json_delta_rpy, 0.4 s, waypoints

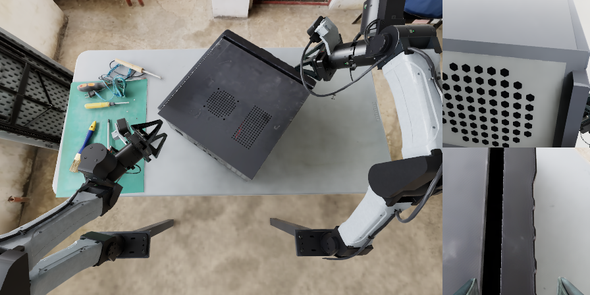R 514 -236 221, 40 57 -72, 82 -58 -1, 41. L 341 186 141, 73 -66 -19, 18 -9 98, 76. Camera 134 4 711, 26 0 -97, -1 -100 0

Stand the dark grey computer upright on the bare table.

{"right": {"position": {"x": 22.9, "y": 17.3, "z": -4.8}, "rotation": {"roll": 1.5, "pitch": -0.5, "yaw": -1.0}, "grip": 0.42}, "left": {"position": {"x": 2.9, "y": -1.3, "z": 27.3}, "rotation": {"roll": -4.8, "pitch": -8.8, "yaw": -1.6}, "grip": 0.64}}
